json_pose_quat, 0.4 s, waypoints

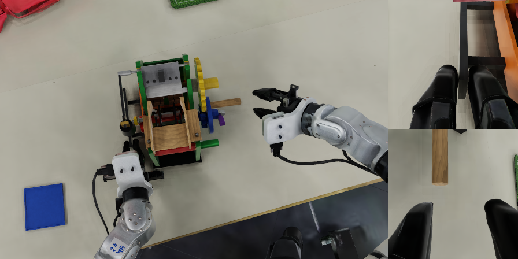R 353 -155 90, 62 56 -55, 71 -9 70, 33. L 352 107 28, 93 -9 -36, -10 -99 -1, 5. Camera 149 32 835, 24 -7 -97, -27 -96 0
{"right": {"position": [0.353, -0.155, 0.090], "rotation": [0.060, 0.568, 0.672, 0.471], "gripper": 0.033}, "left": {"position": [0.352, 0.107, 0.028], "rotation": [0.025, 0.825, -0.044, 0.563], "gripper": 0.005}}

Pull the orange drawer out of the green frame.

{"right": {"gripper": 0.034}, "left": {"position": [0.351, 0.108, 0.028], "rotation": [0.031, 0.826, -0.048, 0.561], "gripper": 0.000}}
